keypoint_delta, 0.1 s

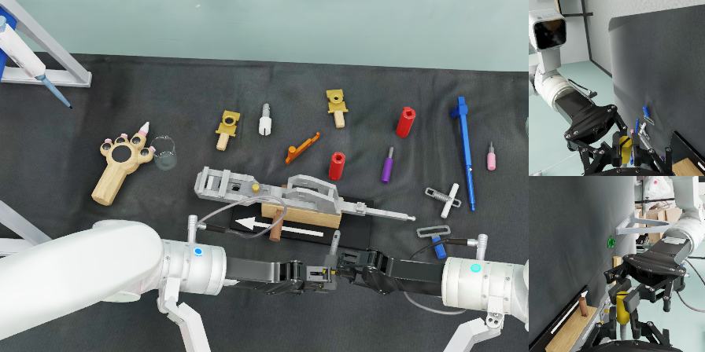R 91 791 267, -90 36 25, -34 -93 10, 16. L 72 792 247, 92 38 1, -38 92 9, 14. Camera 955, 0 89 45, 100 0 0

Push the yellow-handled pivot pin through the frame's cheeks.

R500500500504513499495487501 L500500500505489499495512501
